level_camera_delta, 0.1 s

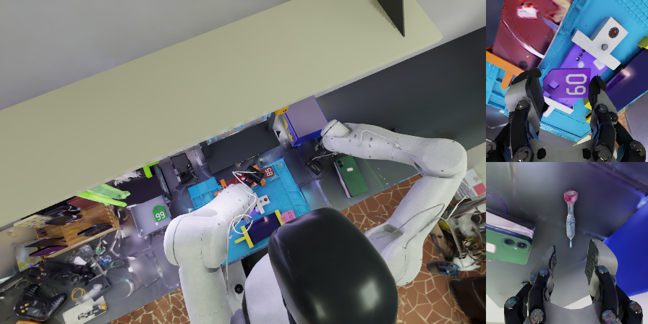R 348 1165 373, 9 99 9, -71 0 70, 40. L 9 1138 162, 10 98 17, 86 1 -52, 55. Camera 1228, 0 96 27, 100 0 0

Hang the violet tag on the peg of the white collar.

R500500500500500500499 L536517494500497500488
